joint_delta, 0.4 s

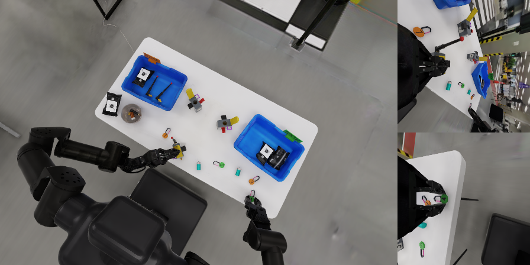R joints 31 -77 1 -113 102 -39 16, 298 -406 16, 33 8 -94, -23 97 0, 31. L joints -18 66 -77 -130 45 7 31, 302 62 91, 65 -54 -54, -64 -77 0, 0. Camera 292 -82 1152, 15 9 -98, 52 -85 0

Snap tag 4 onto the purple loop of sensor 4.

R630429343456391472487469 L500501499501503504500500
